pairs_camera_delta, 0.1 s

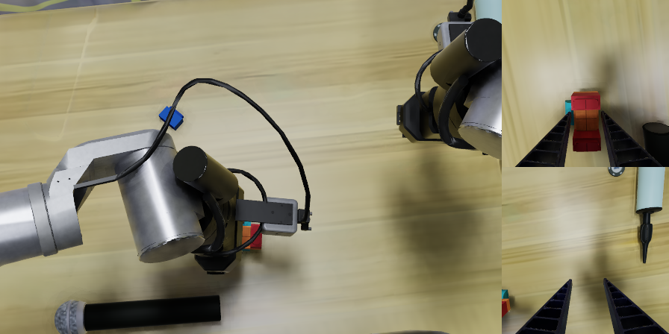R 232 -44 781, 0 2 100, 100 1 0, 44. L -16 98 864, 33 26 91, -4 96 -26, 44. Camera 892, 0 -27 -96

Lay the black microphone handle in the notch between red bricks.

R: position x=+0 y=+0 z=+0 grip=+1 | L: position x=+0 y=-1 z=-2 rotation rx=+0.1 ry=+0.1 rz=+0.0 grip=+1
